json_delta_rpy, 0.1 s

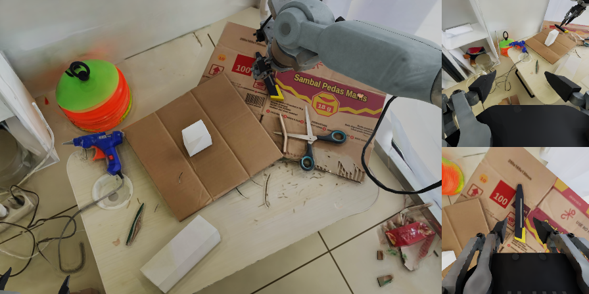R 671 -141 36, 29 4 -96, 14 -99 0, 53. L 296 337 179, 77 -20 -61, -27 -96 -3, 92. Camera 133 69 990, 37 -7 -93, -18 -98 0

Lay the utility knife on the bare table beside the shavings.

{"right": {"position": {"x": 0.2, "y": 0.1, "z": -1.8}, "grip": 0.56}}
